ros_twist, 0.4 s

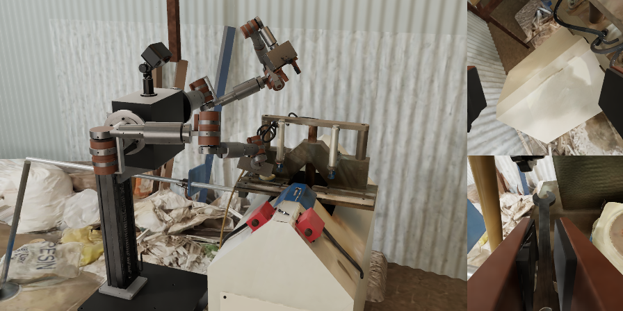R 372 143 57, -35 79 -50, 93 24 -27, 10. L 470 413 440, 58 -3 -81, -52 -78 -35, 72. Camera 941 -1677 821, -32 88 -34, 94 34 0

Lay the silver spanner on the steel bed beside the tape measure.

right_twist: {linear: {x: -0.007, y: 0.032, z: -0.009}, angular: {x: 0.00, y: 0.00, z: 0.00}}
right_gripper: {position: 0.000}
left_twist: {linear: {x: 0.000, y: 0.000, z: 0.000}, angular: {x: 0.00, y: 0.00, z: 0.00}}
left_gripper: {position: 0.072}
